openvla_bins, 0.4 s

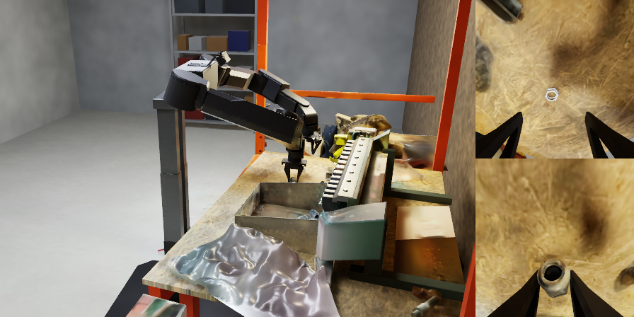R 238 96 1937, -3 96 27, 97 8 -21, 31. L 318 -26 2098, -1 94 35, -93 12 -35, 68. Base. Camera 797, 0 -94 -34

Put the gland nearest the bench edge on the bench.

130 134 130 129 129 128 0 128 128 128 128 128 128 178 128 128 128
